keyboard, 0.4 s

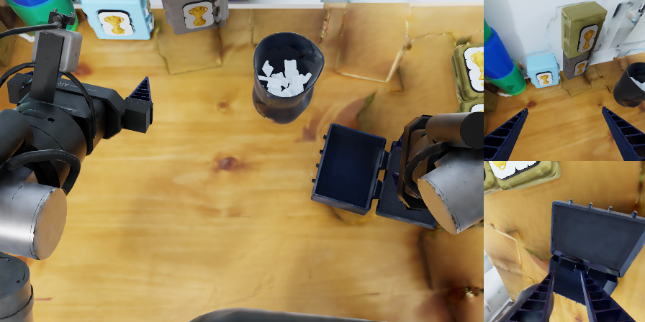R 232 846 234, 2 95 32, -9 32 -94, 38. L -171 705 311, 21 59 78, 97 -3 -24, 103. Camera 926, 0 96 27, 100 0 0

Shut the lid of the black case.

R> d15 r8 s48 i13 q7 l17 z23
